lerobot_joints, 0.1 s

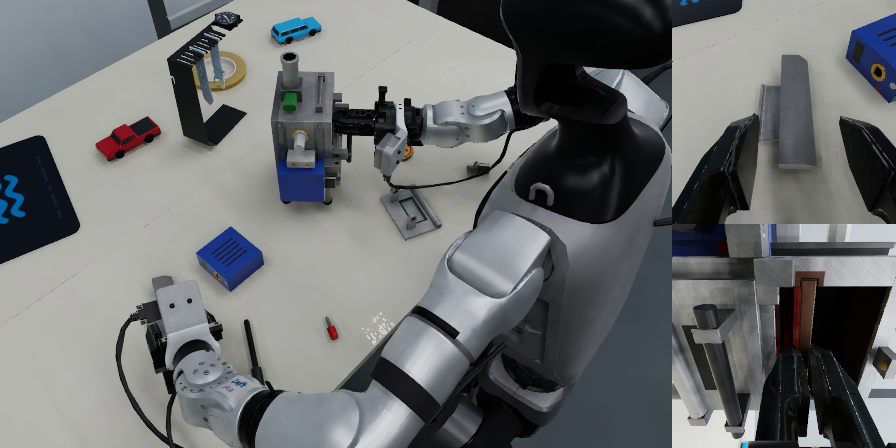R joints -39 -54 56 -10 -33 11 -18, 351 -46 131, 77 63 1, -1 -1 100, 7. L joints -7 76 -25 17 -59 -11 -20, 316 305 44, 82 -29 -49, -40 -90 -15, 52. Camera -78 437 711, 40 -46 -79, -75 -66 0
{"right_j1.pos": -39.2, "right_j2.pos": -53.8, "right_j3.pos": 56.3, "right_j4.pos": -10.3, "right_j5.pos": -32.8, "right_j6.pos": 10.9, "right_j7.pos": -18.5, "right_grip.pos": 9, "left_j1.pos": -7.0, "left_j2.pos": 75.9, "left_j3.pos": -25.4, "left_j4.pos": 17.1, "left_j5.pos": -58.9, "left_j6.pos": -10.7, "left_j7.pos": -19.9, "left_grip.pos": 66}

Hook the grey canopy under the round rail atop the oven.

{"right_j1.pos": -40.0, "right_j2.pos": -53.3, "right_j3.pos": 56.3, "right_j4.pos": -9.4, "right_j5.pos": -32.5, "right_j6.pos": 10.4, "right_j7.pos": -18.1, "right_grip.pos": 0, "left_j1.pos": -7.0, "left_j2.pos": 75.9, "left_j3.pos": -25.4, "left_j4.pos": 17.1, "left_j5.pos": -58.9, "left_j6.pos": -10.7, "left_j7.pos": -19.9, "left_grip.pos": 65}
